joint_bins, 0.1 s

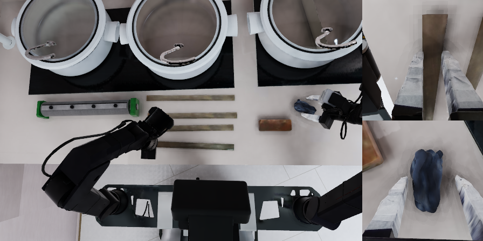R joints -22 111 -53 19 48 -82, 325 -329 27, 33 63 -70, 89 -45 1, 59. L joints -39 102 -50 34 5 -127, 195 189 17, -1 4 -100, 100 -2 -1, 21. Camera 149 -2 851, 15 11 -98, 2 -99 -11

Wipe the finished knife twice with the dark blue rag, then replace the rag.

128 128 128 128 128 128 42 123 129 116 145 133 122 0
